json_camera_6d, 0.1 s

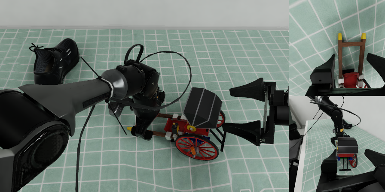R 189 27 489, -85 -1 53, 37 -72 58, 93. L 19 74 652, 14 52 84, 31 -83 46, 90. Camera 577, 1 -63 -77
{"right": {"position": [0.189, 0.027, 0.489], "rotation": [-0.377, -0.690, -0.618, 0.368, -0.724, 0.583], "gripper": 0.093}, "left": {"position": [0.019, 0.074, 0.652], "rotation": [-0.939, -0.202, 0.277, 0.315, -0.828, 0.464], "gripper": 0.090}}

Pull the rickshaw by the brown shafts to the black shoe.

{"right": {"position": [0.189, 0.027, 0.490], "rotation": [-0.377, -0.690, -0.618, 0.368, -0.724, 0.583], "gripper": 0.094}, "left": {"position": [0.020, 0.078, 0.654], "rotation": [-0.939, -0.202, 0.280, 0.316, -0.830, 0.460], "gripper": 0.090}}
